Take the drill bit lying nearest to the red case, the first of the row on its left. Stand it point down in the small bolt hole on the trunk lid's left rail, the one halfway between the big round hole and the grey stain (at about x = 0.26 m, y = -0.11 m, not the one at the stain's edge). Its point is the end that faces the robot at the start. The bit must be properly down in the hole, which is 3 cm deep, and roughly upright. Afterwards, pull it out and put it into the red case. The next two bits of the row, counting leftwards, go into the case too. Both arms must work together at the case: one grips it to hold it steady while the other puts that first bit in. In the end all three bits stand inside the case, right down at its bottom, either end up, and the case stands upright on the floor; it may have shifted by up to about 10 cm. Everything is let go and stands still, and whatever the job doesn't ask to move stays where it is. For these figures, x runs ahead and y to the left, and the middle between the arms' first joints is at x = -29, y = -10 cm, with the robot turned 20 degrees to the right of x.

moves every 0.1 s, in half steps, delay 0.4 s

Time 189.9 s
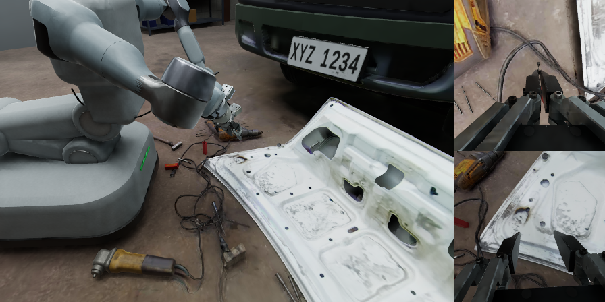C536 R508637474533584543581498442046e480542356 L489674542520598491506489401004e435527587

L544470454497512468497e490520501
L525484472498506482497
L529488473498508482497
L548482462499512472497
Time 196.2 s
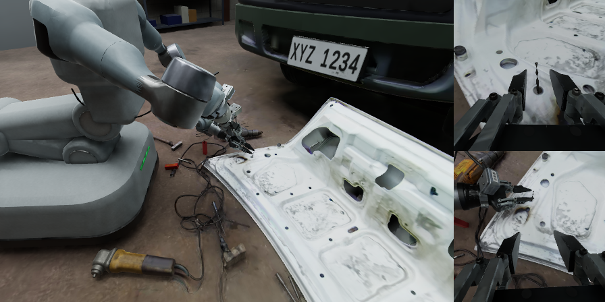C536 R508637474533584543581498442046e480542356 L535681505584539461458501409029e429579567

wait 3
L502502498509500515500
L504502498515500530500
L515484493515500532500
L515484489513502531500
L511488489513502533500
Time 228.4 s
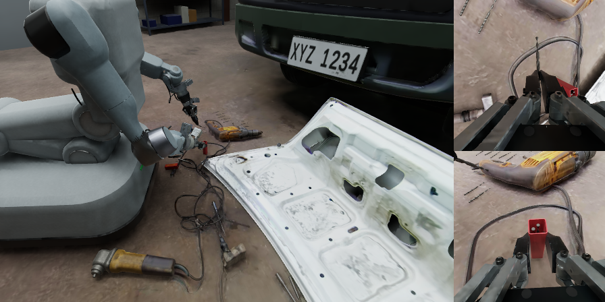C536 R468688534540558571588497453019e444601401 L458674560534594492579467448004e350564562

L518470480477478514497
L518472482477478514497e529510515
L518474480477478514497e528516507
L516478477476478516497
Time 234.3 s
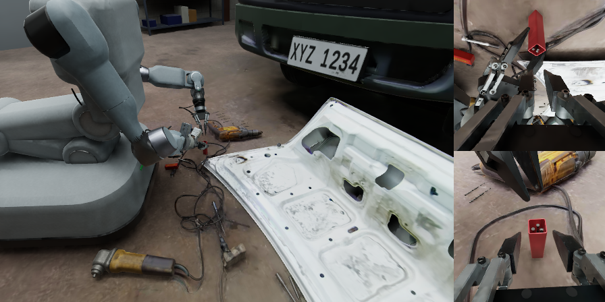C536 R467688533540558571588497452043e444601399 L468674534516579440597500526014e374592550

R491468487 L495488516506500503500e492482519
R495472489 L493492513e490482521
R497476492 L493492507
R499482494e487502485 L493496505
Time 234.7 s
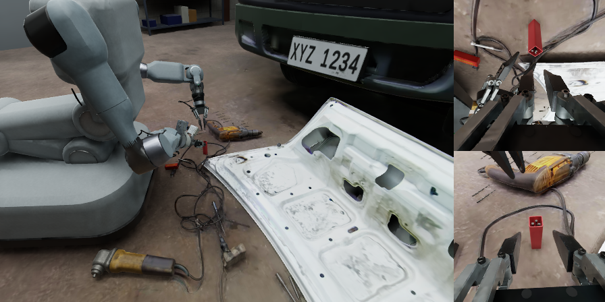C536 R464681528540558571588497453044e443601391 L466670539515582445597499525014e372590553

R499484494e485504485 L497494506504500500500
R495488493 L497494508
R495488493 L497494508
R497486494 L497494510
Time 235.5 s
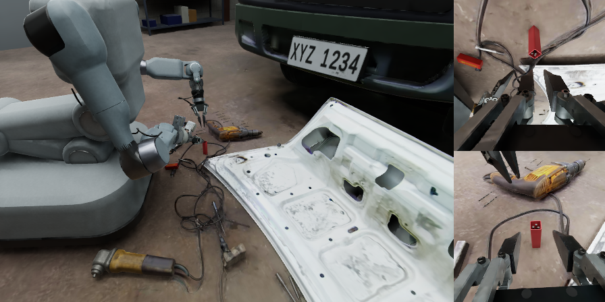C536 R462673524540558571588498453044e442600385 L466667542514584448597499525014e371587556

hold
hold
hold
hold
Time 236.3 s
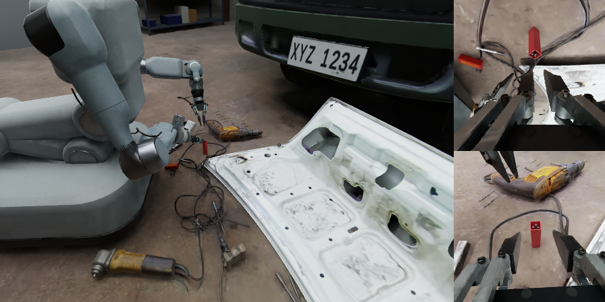C536 R462673524540558571588498453044e441600384 L465667543514584448597499525014e370586557

hold
hold
hold
hold
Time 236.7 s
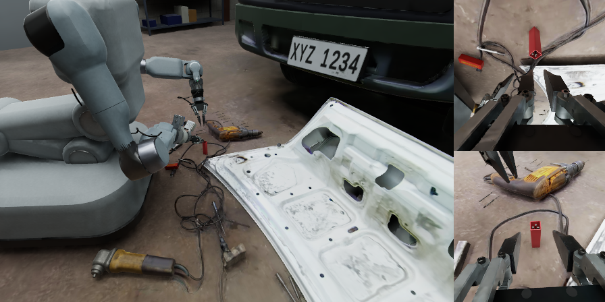C536 R462673524540558571588498453044e441600384 L465667543514584448597500525014e370586557

hold
hold
hold
hold
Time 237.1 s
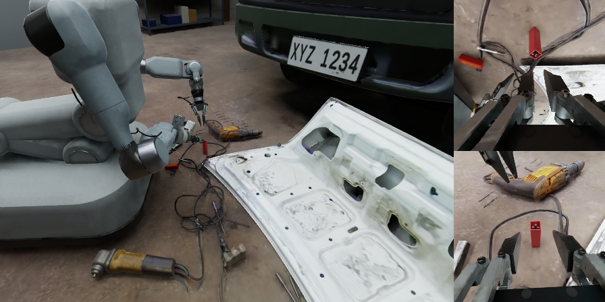C536 R462673524540558571588498453044e441600384 L465667543514584448597500525014e370586557

done
